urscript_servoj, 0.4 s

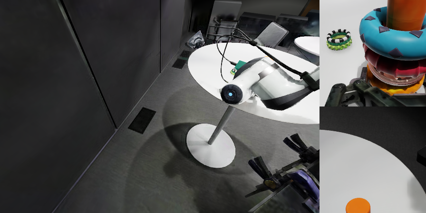R joints -9 47 17 -118 -100 104 -19, 566 -134 40, 28 -88 -38, -95 -30 0, 88. Camera 282 521 452, 62 -29 -73, -42 -91 0
servoj([-0.1493, 0.8194, 0.2955, -2.0511, -1.7413, 1.8144, -0.3333])
rq_move(0)

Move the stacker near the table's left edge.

servoj([-0.1274, 0.8066, 0.3204, -2.0720, -1.7042, 1.7969, -0.3235])
